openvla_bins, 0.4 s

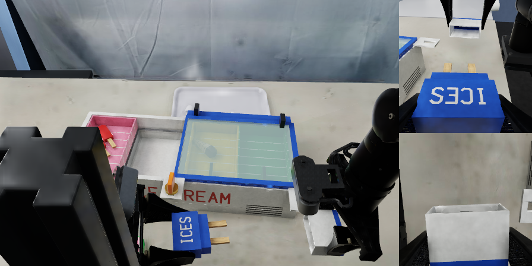R 195 143 534, -16 72 68, 1 -69 73, 63. L -24 153 528, 96 14 26, 10 68 -72, 63. Camera 592, 0 -75 -66

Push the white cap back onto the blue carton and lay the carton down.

85 128 125 129 117 119 56 128 128 128 128 128 128 58
